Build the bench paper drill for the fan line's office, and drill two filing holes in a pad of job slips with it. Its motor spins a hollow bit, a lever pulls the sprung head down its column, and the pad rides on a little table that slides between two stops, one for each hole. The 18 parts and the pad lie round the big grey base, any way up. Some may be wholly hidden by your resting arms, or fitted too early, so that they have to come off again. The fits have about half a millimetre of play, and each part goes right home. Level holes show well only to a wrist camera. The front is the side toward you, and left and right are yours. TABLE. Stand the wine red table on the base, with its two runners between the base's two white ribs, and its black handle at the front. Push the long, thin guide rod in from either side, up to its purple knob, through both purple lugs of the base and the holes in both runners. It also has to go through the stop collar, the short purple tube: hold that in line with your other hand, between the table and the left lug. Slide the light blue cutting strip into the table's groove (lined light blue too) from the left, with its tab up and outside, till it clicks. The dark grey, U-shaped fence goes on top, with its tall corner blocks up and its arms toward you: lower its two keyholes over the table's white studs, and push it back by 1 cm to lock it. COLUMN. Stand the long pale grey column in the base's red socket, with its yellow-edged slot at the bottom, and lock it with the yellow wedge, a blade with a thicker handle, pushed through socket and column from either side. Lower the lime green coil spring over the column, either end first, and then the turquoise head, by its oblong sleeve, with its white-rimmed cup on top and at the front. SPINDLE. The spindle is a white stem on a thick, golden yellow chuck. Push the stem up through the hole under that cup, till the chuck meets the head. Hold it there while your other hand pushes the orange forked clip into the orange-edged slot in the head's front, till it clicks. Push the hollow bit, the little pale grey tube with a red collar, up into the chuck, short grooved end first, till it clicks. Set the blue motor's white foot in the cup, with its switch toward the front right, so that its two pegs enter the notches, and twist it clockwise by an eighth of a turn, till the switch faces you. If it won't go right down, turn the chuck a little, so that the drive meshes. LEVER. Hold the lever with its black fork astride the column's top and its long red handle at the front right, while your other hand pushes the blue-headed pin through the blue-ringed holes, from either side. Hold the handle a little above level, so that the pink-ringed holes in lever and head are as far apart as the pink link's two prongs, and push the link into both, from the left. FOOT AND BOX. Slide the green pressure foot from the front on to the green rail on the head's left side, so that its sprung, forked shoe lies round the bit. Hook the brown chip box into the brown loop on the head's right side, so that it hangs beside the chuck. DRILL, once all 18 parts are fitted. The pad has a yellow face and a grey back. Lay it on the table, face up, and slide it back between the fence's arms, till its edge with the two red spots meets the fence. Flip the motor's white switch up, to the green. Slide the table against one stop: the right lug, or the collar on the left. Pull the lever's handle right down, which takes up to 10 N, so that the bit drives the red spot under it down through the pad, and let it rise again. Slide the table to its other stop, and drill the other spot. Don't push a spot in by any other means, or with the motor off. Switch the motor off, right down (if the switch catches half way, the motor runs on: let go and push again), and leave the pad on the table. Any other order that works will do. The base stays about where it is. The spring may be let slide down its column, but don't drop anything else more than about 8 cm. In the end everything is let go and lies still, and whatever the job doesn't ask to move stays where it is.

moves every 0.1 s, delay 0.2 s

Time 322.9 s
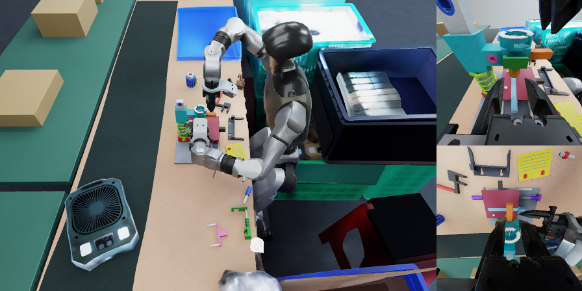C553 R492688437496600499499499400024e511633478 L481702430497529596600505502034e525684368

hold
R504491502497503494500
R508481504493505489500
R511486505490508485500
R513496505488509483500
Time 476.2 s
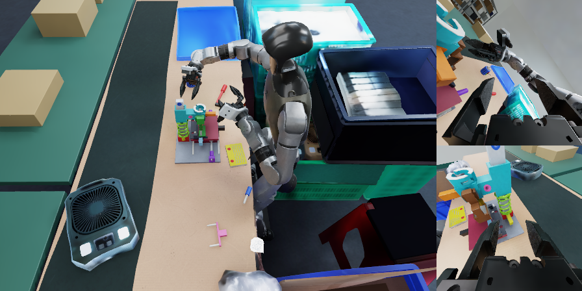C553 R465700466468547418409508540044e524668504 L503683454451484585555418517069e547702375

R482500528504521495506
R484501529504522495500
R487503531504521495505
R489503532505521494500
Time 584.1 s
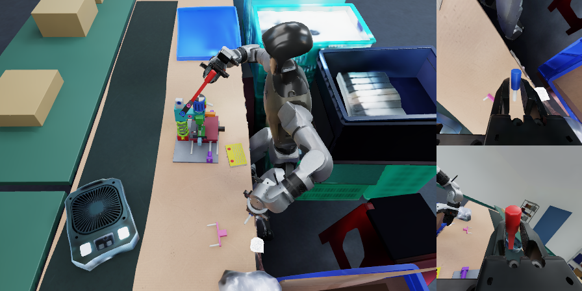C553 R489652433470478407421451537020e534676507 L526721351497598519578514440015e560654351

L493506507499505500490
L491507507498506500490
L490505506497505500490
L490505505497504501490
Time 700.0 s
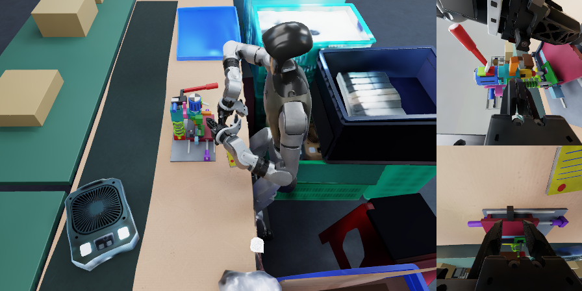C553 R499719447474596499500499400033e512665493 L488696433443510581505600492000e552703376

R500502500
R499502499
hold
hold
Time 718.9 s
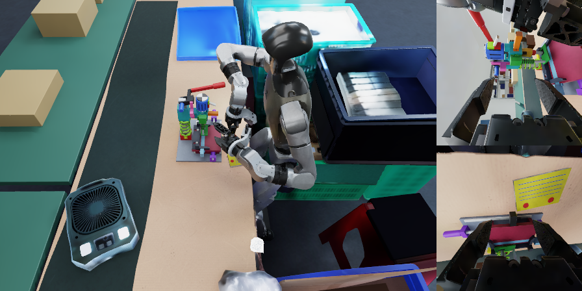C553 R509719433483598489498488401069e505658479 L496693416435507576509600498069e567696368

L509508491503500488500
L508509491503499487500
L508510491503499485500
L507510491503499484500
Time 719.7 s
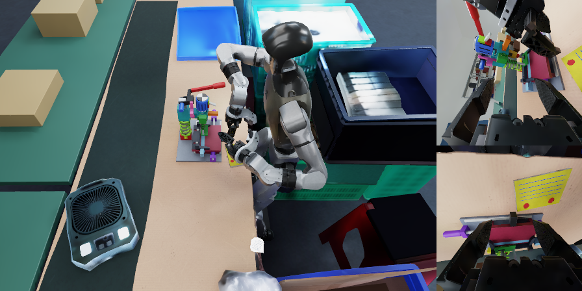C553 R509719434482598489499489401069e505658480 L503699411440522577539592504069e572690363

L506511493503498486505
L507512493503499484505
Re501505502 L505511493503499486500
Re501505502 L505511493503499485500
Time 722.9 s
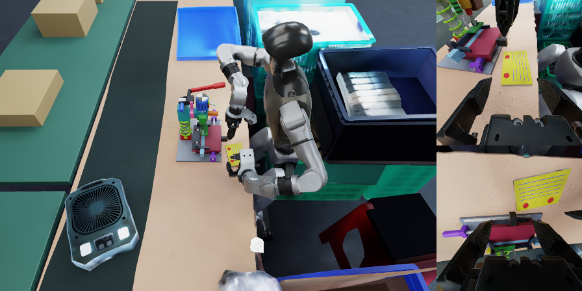C553 R509719434482598488499488401069e505660480 L517723404481550585598508518078e568684357

L502507499500499494500
L502505500500499495500
L500503499
L500502499
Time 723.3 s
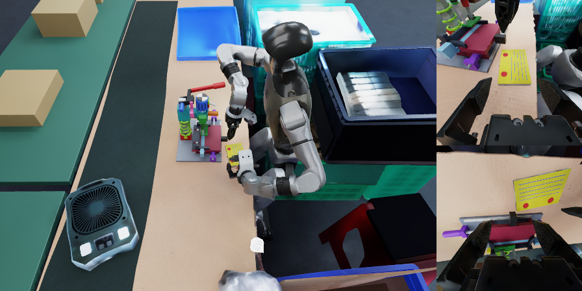C553 R509719434482598488499488401069e505660480 L518725405484550585598501518078e567684358

L499501498
L499501498
L499501498
L499501499
hold
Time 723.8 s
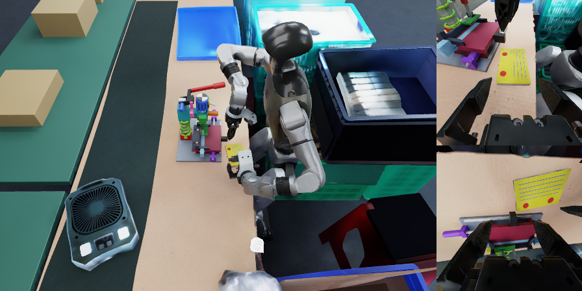C553 R509719434482598488499488401069e505660480 L518726405484550585598500518078e567685358

hold
L498503504
L497506509
L498509513499501501500
L500509511
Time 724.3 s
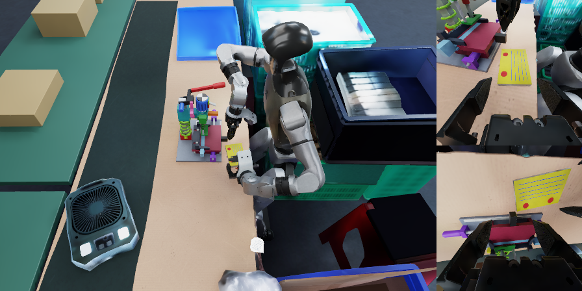C553 R509719433482598488499488401069e505660480 L517726406484549586598500519078e566686358

L500508511
L501507511
L501506509
L501506509
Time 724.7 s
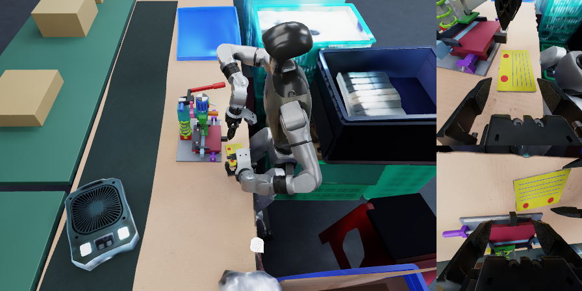C553 R509719433482598488499488401069e505660480 L516728409484550585598501519078e565688360

L500505509
L501506509
L501505507
L502504504
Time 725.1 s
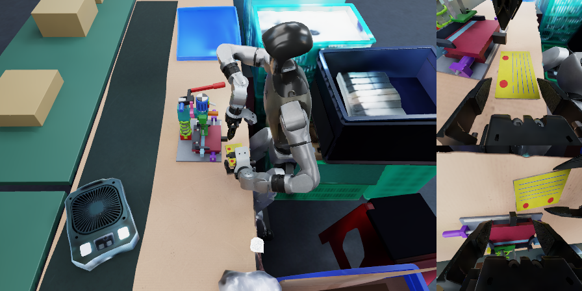C553 R509719433482598488499488401069e505660480 L516730413484550585598501518078e565690361

L502502502
L502501501
L502501501
L502501502500501500460
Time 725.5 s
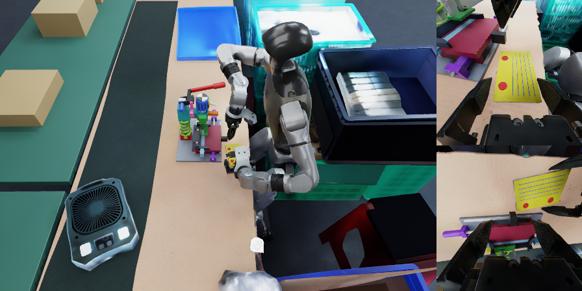C553 R509719433482598488499488401069e505660480 L516731413484550585598501518078e564691361

L502501501500501500460
L501500501500501500460
L501500501500500500460
L500501500500500500460
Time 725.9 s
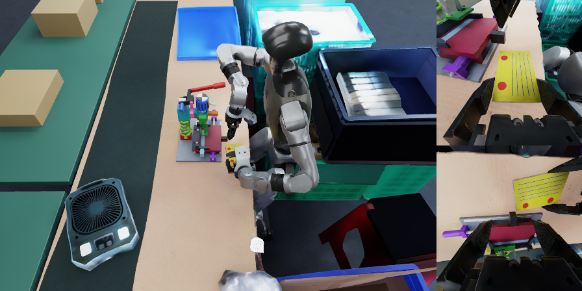C553 R509719433482598488499488401069e505660480 L516731414484550585598501518068e564690361

L501496497
L502491493
L501490493
L499486493
L498484493
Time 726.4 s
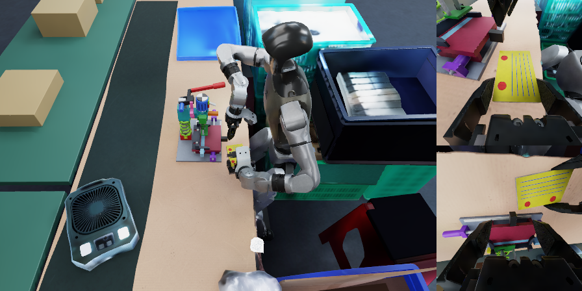C553 R509719433482598488499488401069e505660480 L517730412485551584598500517068e565689360

L499487494
L498491497
L498494499
L498496500
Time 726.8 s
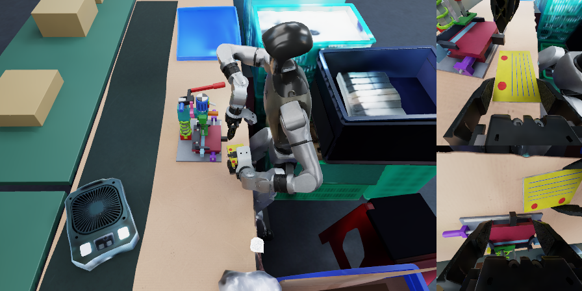C553 R509719434482598488499488401069e505660480 L517727410485551585598501518068e566687359

L498496500
L498496500
L498496500
L498497500
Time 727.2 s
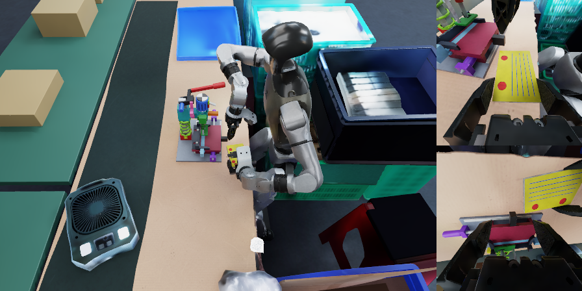C553 R509719434482598488499488401069e505660480 L517727410484551585598501518068e566687359

hold
hold
hold
hold
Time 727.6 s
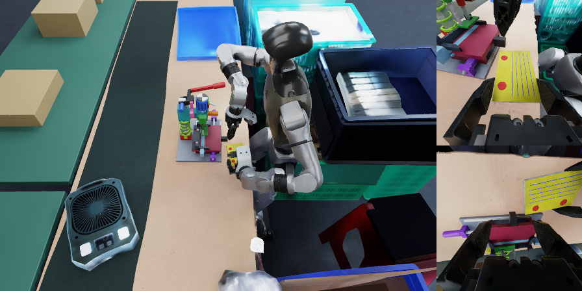C553 R509719434482598488499488401069e506659481 L516726410484550585598501518068e566687359

hold
R499499506500501501500
R498498512499501502500
R499497515499501503500
R500497515499500503500
R501497514499500503500
R501498510
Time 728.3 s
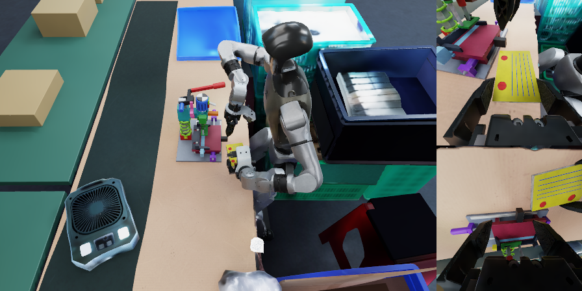C553 R507718439479597489496488401069e507658485 L516726410484550585598501518068e566687359

R501500510499499502500
R500502512499500503500
R499503516499500503500
R500503515499500503500e513503519
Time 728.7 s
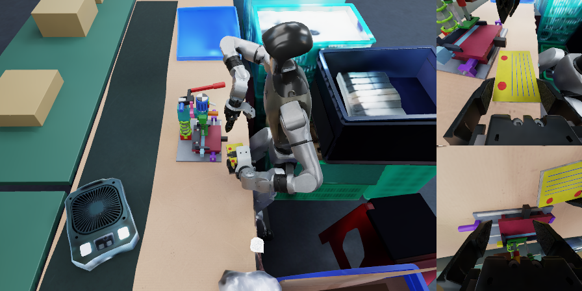C553 R506717443475596488495487401069e510657490 L516726410484550585598501518068e566687359

R499502515499500503500e514503519
R499501513499499504500
R497500513499499504500
R499503514499499503500
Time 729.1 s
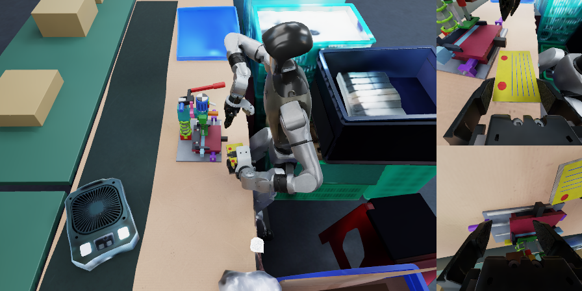C553 R505718449471595488494485401069e515657497 L516726410484550585598501518068e566687359

R501504515499500502500
R501504514499500503500
R501504514499500503500
R500504514498499503500
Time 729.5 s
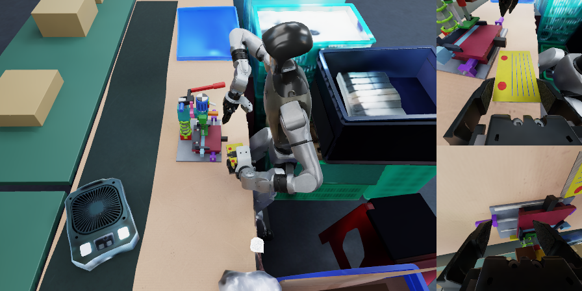C553 R503718455466593488492484402069e520655502 L516726410484550585598501518068e566687359

R501503509
R502504509499499501500 L498495501
R501505512500500501500 L495491503
R499506516500501502500 L493487504500501500490
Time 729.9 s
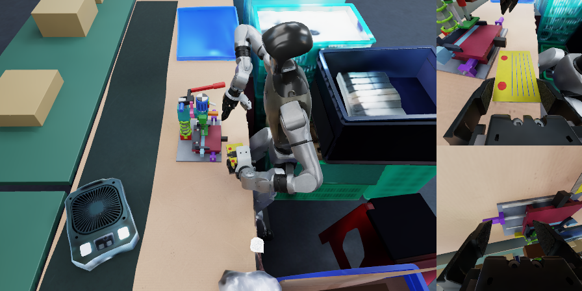C553 R503719459462591485493482402069e525654505 L516726410484550585598501518068e565686358

R499506516499501502500e518499509 L493487505
R500506516499501502500e518499509 L493487505
R497503515499500504500 L493487505
R496501509499499504500 L494490503500501500490
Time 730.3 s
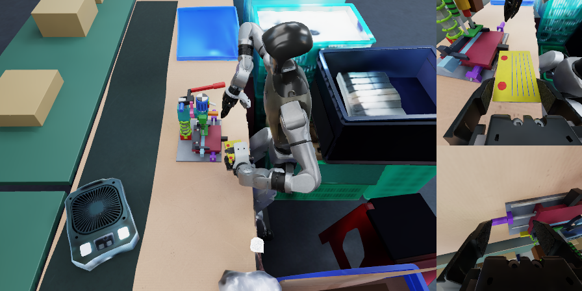C553 R502721465460591487491481402069e530653508 L514721411485550585599501516068e563685357

R500502505 L492492505
R503503501 L490493507500501500490
R504503501 L489494509501502499490
R504503501 L490495509
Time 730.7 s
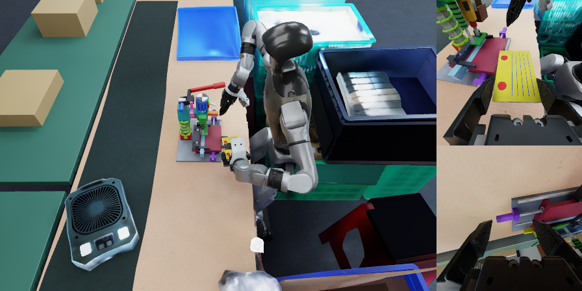C553 R500720467455588485492480402069e533652509 L511717413486550585599502515068e560685357

R504502501 L490495509501502499490
R502501500 L489496509
R502501500 L489496510500502499490
L490498510500502498490
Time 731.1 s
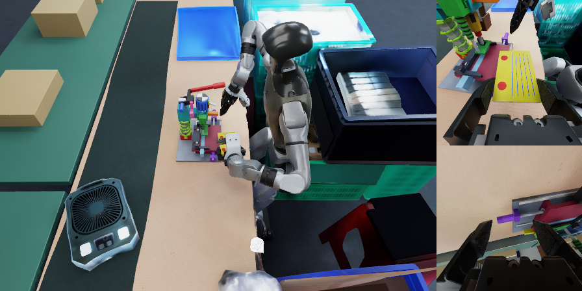C553 R501721468456589486492480402069e533652509 L506715417488549586599503512068e554687358

L490499510500502498490
L490499510500502498490
L491500509499502499490
L491500508499502499490
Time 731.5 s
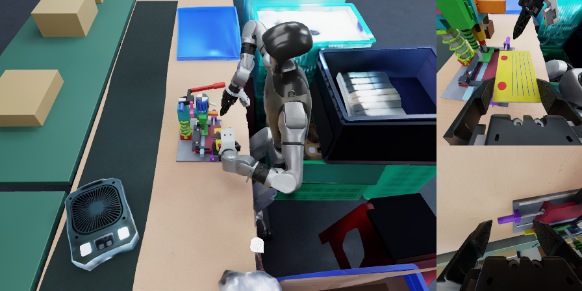C553 R501721468457589486492480402069e533652509 L503713421491549587600502509068e548688359

L492500507
L494501504
L495504503499501500490
L494505504
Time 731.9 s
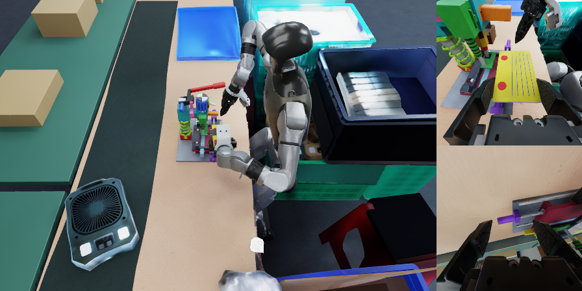C553 R501721468457589485492480402069e533652509 L501712423494549587600501507068e544689361

L493505505
L494504504499501501490
L493504504
L494504504499502501490
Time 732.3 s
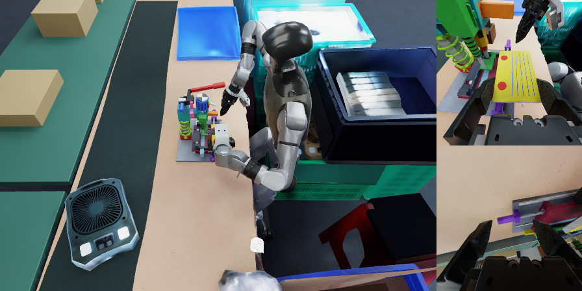C553 R501721468457589485492480402069e533652509 L500714425496550587600500505068e542690362

L494504504
L495503503
L495503503
L494503504499501502490
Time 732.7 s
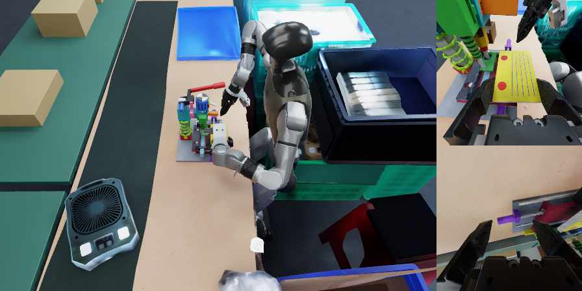C553 R501721468457589485492480402069e533652509 L498715426497550587600499504068e540691363

L494503505
L494503504
L495503504499501501490
L494502504
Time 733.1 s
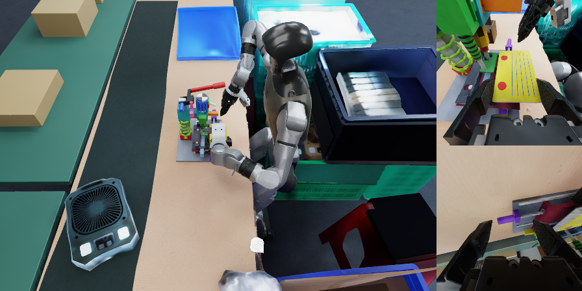C553 R501721468457589485492480402069e533652509 L498716428498550586600499503068e539692365

L495502504499502502490
L496502502
L497501501
L497500501
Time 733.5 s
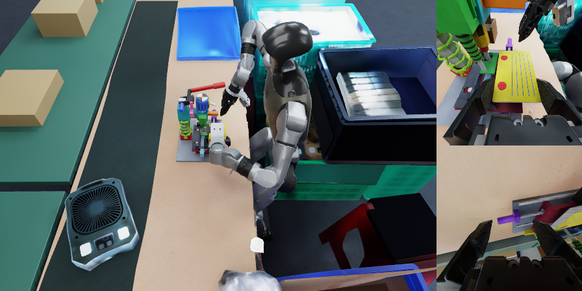C553 R501721467457589485492480402069e533652509 L497717429499551586600499501068e538692366

L497499501
L497499501
L498500500
hold
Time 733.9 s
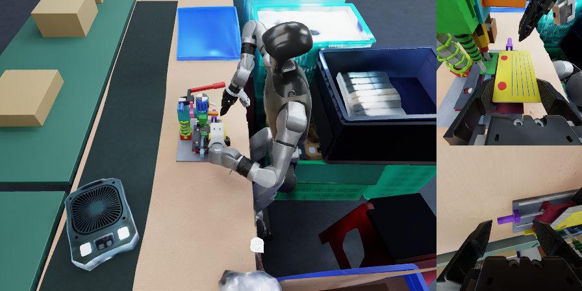C553 R501721467457589485492480402069e533652509 L497717429499551586600500501068e537692366

hold
hold
hold
L500504500
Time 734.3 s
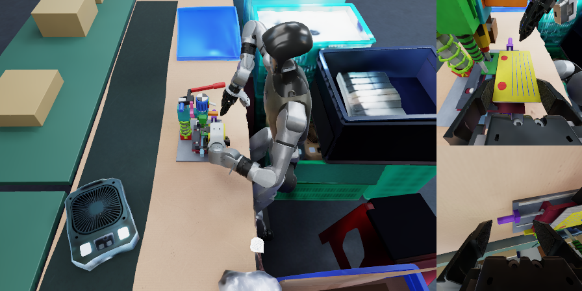C553 R501721467457589485492480402069e533652509 L496717429499551586600501501068e537692366

L500508500501501499490
L500510499
L501508498
L498504499
L496502500
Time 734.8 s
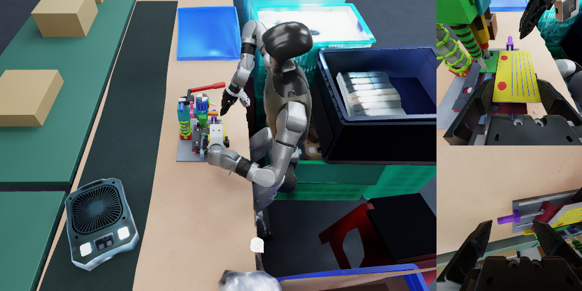C553 R501721467457589485492480402069e533652509 L496719429500550586600501500068e537693367

L495502500
L497501500
hold
hold
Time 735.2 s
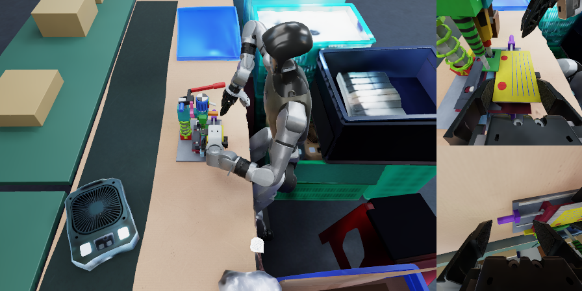C553 R501721467457589485492480402069e533652509 L494720429500550586600501500068e536693368

hold
L500500500500500500515
L500500500500500500515
L500500500500500500513
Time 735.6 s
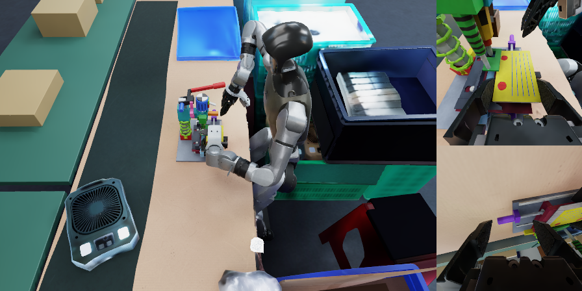C553 R501721467457589485492480402069e533652509 L494720429500550586600500500069e536693368

hold
hold
hold
hold
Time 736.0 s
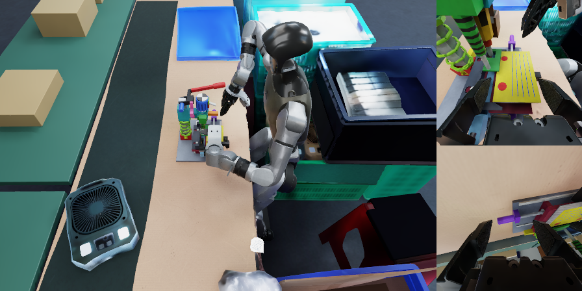C553 R501721467457589485492480402069e533652509 L494720429500550586600501500081e536693367

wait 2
L501494500
L501488500
L501483500
L500480500
L500486500
L500492500
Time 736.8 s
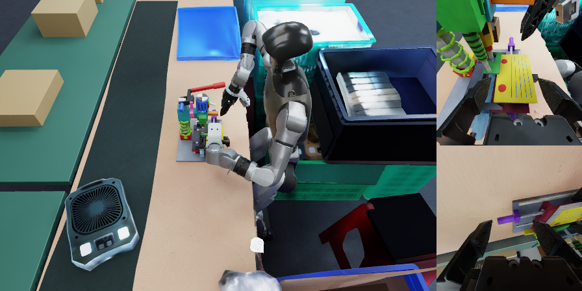C553 R501721467457589485492480402069e533652509 L495716429500551586600501500081e536692367

L500497500
L499497500
L499498500
hold
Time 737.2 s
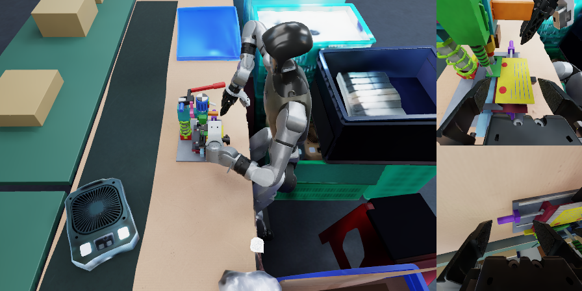C553 R501721467457589485492480402069e533652509 L495714429500551586600500500081e535691366

hold
hold
L504496500500498500500
L508491501500495500500
L510489501500494499500
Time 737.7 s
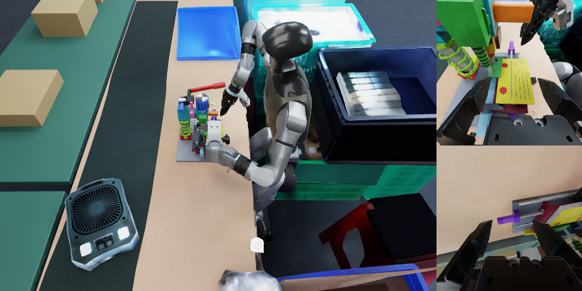C553 R501721467457589485492480402069e533652509 L495713429500550586600500500081e536691366

L511494504501492499460
L512500505501491500460
L513504505500490500474
L511503504500492500492
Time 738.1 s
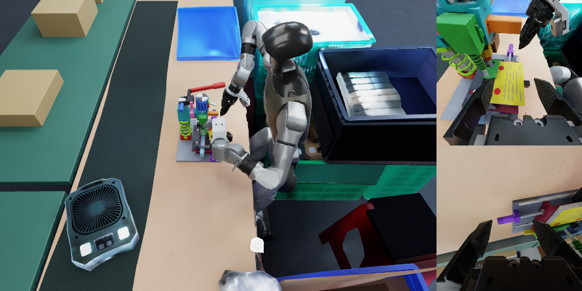C553 R501721467457589485492480402069e533652509 L498711429494550586600500508058e539691364

L509504504500492500464
L508505504500493500466
L508506504500493500480
L508506504500493501500
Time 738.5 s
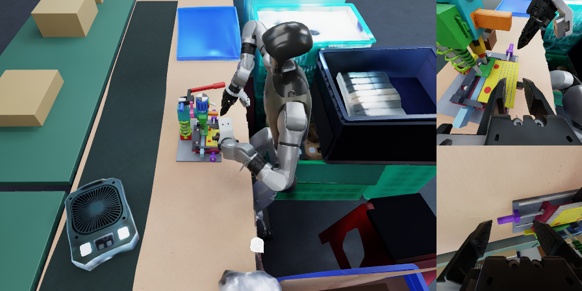C553 R501721467457589485492480402069e533652509 L502712431484550585598499519009e546693363

L507506503499494501500
L505505502499495501500
L504507502499497500496
L504508502500497500500
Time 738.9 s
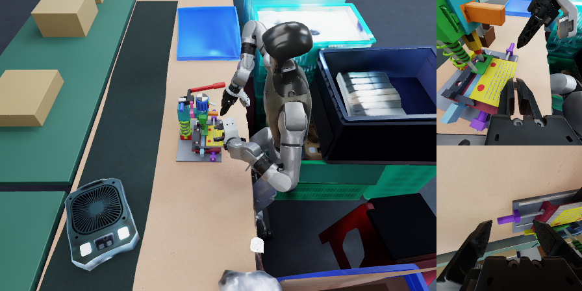C553 R501721467457589485492480402069e533652509 L504713432477550584596500526004e550694364

L504509502
L503508502500498500500
L503508502
L503509502499497499500
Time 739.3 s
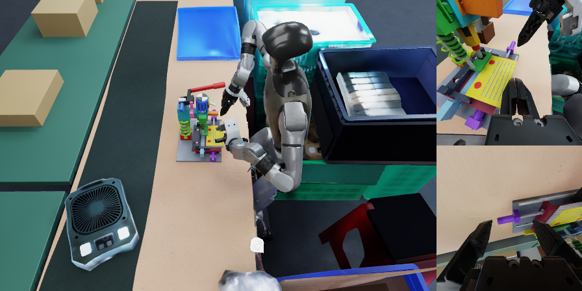C553 R501721467457589485492480402069e533652509 L505715432475549583596500529000e552695364

L504509502
L504509502499498500500
L504508502500498500500
L504508502
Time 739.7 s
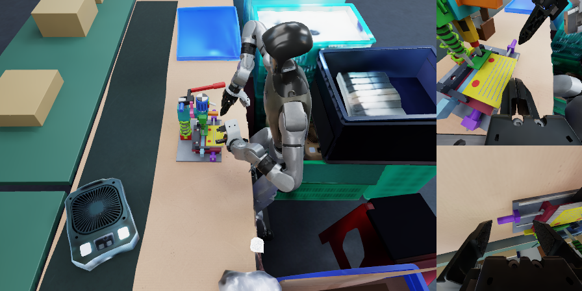C553 R501721467457589485492480402069e533652509 L505717432472550582595500532000e553695365

L504508502500498500500
L503509502499498500500
L503507502
L503505502
